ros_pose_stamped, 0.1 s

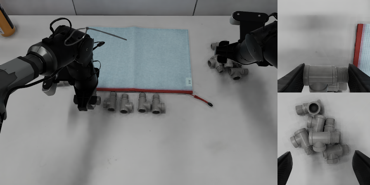R 467 -266 99, 46 -9 -88, -11 -99 4, 76. L 357 132 60, -3 0 -100, 100 -1 -3, 53. Camera 38 -5 703, 46 1 -89, 2 -100 0
right_pose: {position: {x: 0.4669, y: -0.2661, z: 0.0994}, orientation: {x: 0.969, y: -0.050, z: 0.239, w: 0.035}}
right_gripper: {position: 0.0758}
left_pose: {position: {x: 0.3573, y: 0.1322, z: 0.0598}, orientation: {x: -0.709, y: -0.705, z: 0.010, w: 0.009}}
left_gripper: {position: 0.0533}

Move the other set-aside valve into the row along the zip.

right_pose: {position: {x: 0.4689, y: -0.2689, z: 0.1033}, orientation: {x: 0.967, y: -0.055, z: 0.245, w: 0.035}}
right_gripper: {position: 0.0769}
left_pose: {position: {x: 0.3615, y: 0.1332, z: 0.0636}, orientation: {x: -0.710, y: -0.704, z: 0.004, w: 0.003}}
left_gripper: {position: 0.0124}
